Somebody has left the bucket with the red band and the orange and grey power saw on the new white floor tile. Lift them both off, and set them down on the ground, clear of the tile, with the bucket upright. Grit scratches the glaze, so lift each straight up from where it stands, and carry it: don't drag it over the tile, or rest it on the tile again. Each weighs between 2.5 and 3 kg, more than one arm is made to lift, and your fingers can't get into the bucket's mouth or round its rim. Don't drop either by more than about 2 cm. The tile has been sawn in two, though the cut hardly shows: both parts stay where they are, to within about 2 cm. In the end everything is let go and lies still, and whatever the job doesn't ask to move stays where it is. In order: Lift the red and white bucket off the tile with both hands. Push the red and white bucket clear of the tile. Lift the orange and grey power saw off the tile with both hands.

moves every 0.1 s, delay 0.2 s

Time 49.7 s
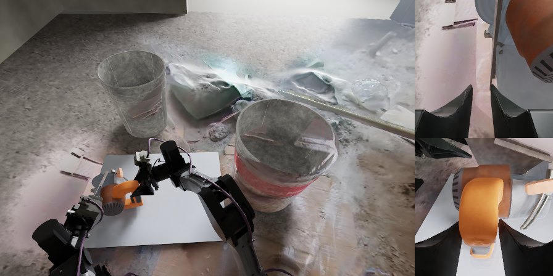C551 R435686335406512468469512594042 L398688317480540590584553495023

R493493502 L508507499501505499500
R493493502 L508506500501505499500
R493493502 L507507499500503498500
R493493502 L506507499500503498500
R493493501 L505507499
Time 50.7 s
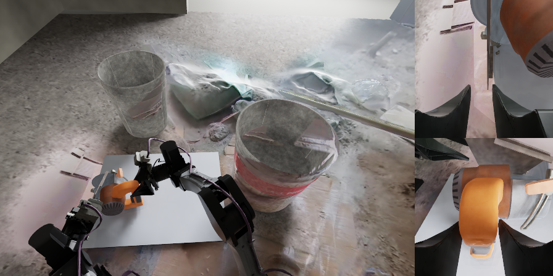C551 R435686335406512468469512594042 L399689316484539591584553492026

R493493502 L505507499
R493493502 L505507499
R493493502 L504511505499503497500
R493493502 L503515510498504496500
R493493502 L502516516498504496500
R493493502 L503517517497504495500
R493493502 L502514513497502495500
R493493502 L501512510498500496500
R493493502 L500509509
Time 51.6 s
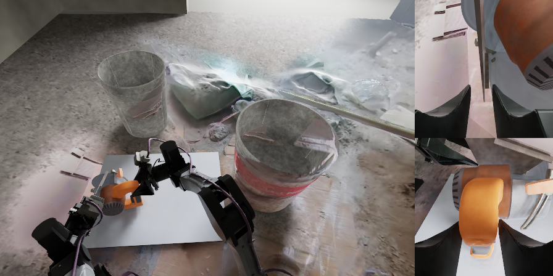C551 R435686335406512468469512594042 L399693322490541591585550486026

R493493502 L501509508
R493493502 L501510507498498498500
R493493502 L501509507498498498490
R493493502 L500509506499498498490
R493493502 L500508504499498498494
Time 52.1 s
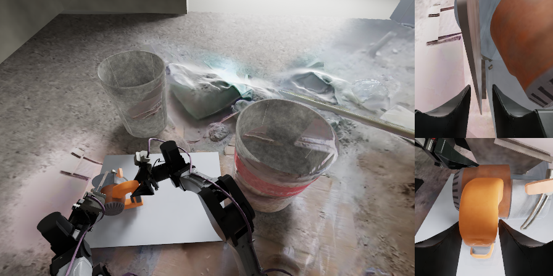C551 R435686335406512468469512594042 L399695326492541591585550485023

R493493502 L501507502499498498493
R493493501 L502505502499498498494
R493493502 L501504501
R493493502 L501504500
R493493502 L500503500
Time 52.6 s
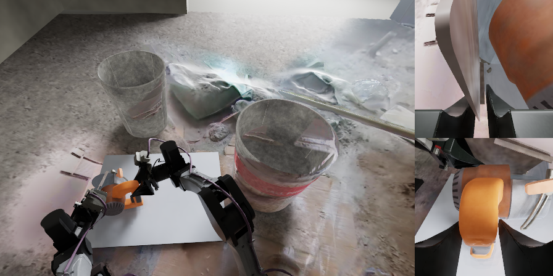C551 R435686335406512468469512594042 L399696327491542590586549486011

R493493502 L501502500
R493493502 L501502500
R493493502 L501502500
R493493502 L501502500
R493493502 L501502500
R493493502 L501502500
R493493502 L501502500
R493493501
R493493502
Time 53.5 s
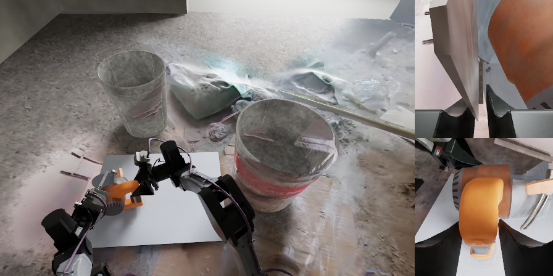C551 R435686335406512468469512594042 L399697327491542590586549486011

R493493502
R493493502
R493493502 L498500503
R493493502 L496500505
R493493502 L497501504
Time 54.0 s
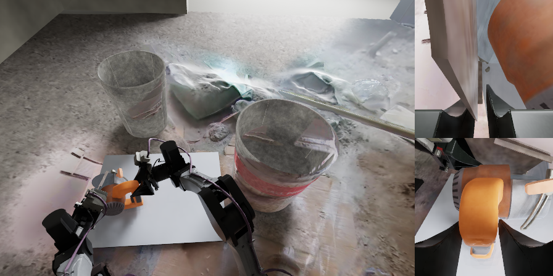C551 R435686335406512468469512594042 L399697328490542590586549487011

R493493502 L498498503
R493493502 L498495503
R493493501 L498494503
R493493502 L498495502
R493493502 L499495502
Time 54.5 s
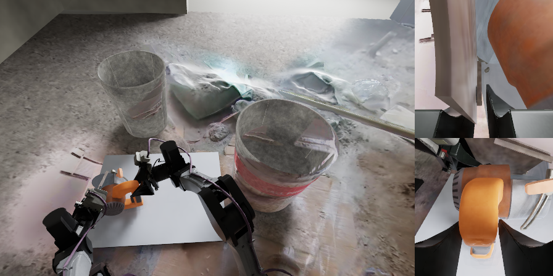C551 R435686335406512468469512594042 L399698328491543590587548486011

R493493502 L499495502
R493493502 L499495502
R493493502 L498495502
R493493502 L498495502
R493494502 L499495502
R493493501 L498495502501500501489
R493493502 L498495502501500501489
R493493502 L500496502
R493493502 L501496502
R493493502 L501496502
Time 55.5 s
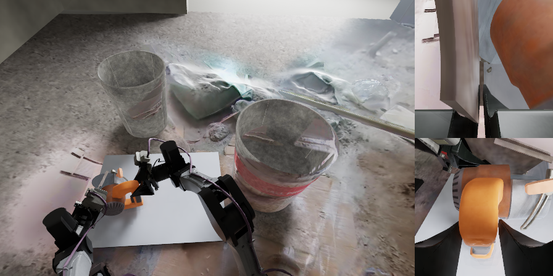C551 R435686335406512468469512594042 L398698328489543590586549487004

R493493502 L501496502
R493493502 L501496502
R493493502 L501496502
R493493502 L501496502
R493493502 L501496502
R493493502 L501497502
R493493502 L501497502
R493494502 L501496502
R493493501 L501496502
R493493501 L501496502
R493493502 L501497502
R493493501 L501497502
R493493502 L501497502
R494481501505498504490 L499486506505502502498
R495468500508496507490 L498476510508503505498
R494452498512495510490 L497462514511504508498
R494436498515493513490 L495448518514505510498
R495425496517493514490 L496436518516506512498
R495426496517493514490 L496437518516506511498
R495427496517493515490 L496438518516506511498
R495428496517493515490 L495438520516506511498
R495428495517493515490 L496438520516506511498
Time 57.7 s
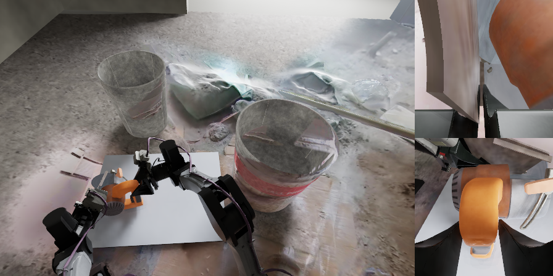C551 R435685336406513468470513594042 L398698328489543589586549487003

R496428495518492515490 L496438520517506511498
R496428495518492515490 L496439520517506511498
R495428495518492515490 L496439520517506511498
R496428495518492515490 L496439520517506511498
R496428495518492516490 L496439520517506511498
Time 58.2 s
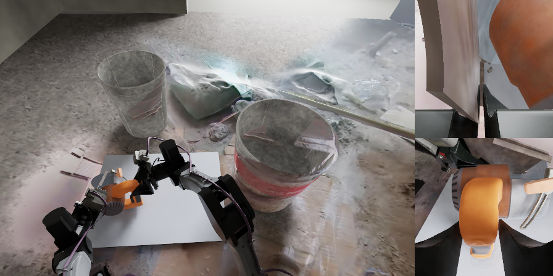C551 R435685336406513468470514594041 L398698328489544589586549487003

R496428495518492516490 L496439520517507511498
R496429495517492515490 L496439520516506512498
R496429495518492516490 L496439520516507512498
R496429495518492516490 L496439520517507512498
R500500500500500500490 L500500500500500500498
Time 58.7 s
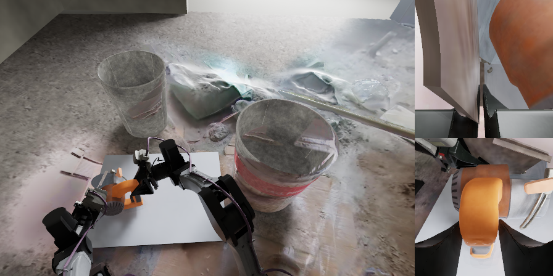C551 R435685336406513468470514594041 L398698328489544589586549487003

L500500500
R500497500 L499497501
R499497500 L499497501
R499491499 L499492501
R499486499 L499487501
R499483500 L499483502
R498478501 L497478503
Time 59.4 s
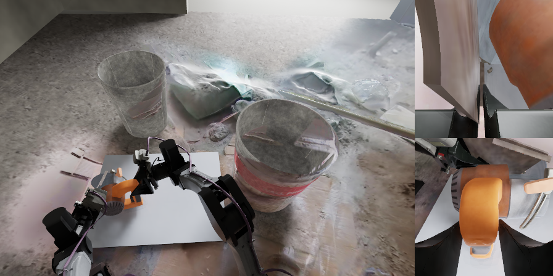C551 R436685336406513468470515594041 L399698327489544589586548486004

R497476501503500503490 L496478505504500502497
R496476500503499503490 L496478506505500502497
R496477500503499503490 L496478506505500503497
R496476500504499503490 L496478506505500503497
R496476500504499504490 L496478506505500502497
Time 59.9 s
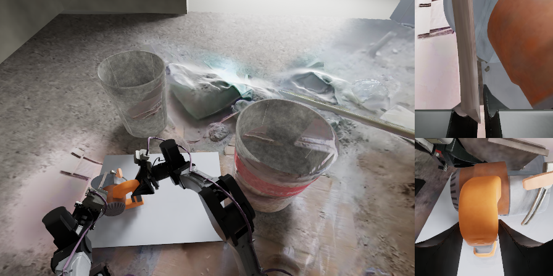C551 R436686336406514468471517594040 L399698326490547588587547485004

R496476500504499504490 L495478506505500503497
R496476500504499504490 L496478507505500503497
R496476500504499504490 L496478507505500502497
R496476500504499504490 L495478506505500502497
R496476500504499504490 L495478507505500502497
R496476500504499504490 L496478507505501502497
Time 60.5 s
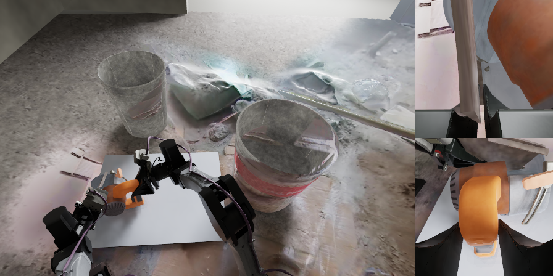C551 R436686336406515468471517594040 L399698326489547588587547485004

R496477500504499504490 L496478507505501502497
R497477500504499504490 L496478507506501503497
R497478500504499504490 L496478507506501503497
R497478500504499504490 L496478507506501503497
R497478500504499504490 L496478507506501503497
